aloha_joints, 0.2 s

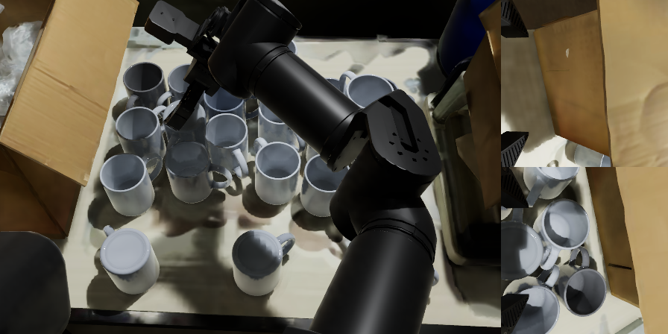R joints -73 -29 70 -73 -28 48 55, 607 -53 123, 13 49 -86, 97 -26 0, 102. L joints 61 9 49 -155 30 38 -33, 265 336 137, 78 -24 -58, -28 -96 3, 108. Camera -2 -200 862, 54 1 -84, 1 -100 -1
[1.066, 0.164, 0.852, -2.697, 0.525, 0.662, -0.577, 1.00, -1.274, -0.502, 1.225, -1.269, -0.490, 0.840, 0.952, 0.95]

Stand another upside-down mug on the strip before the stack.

[1.066, 0.164, 0.852, -2.697, 0.525, 0.662, -0.577, 1.00, -1.273, -0.502, 1.224, -1.269, -0.490, 0.840, 0.952, 0.93]
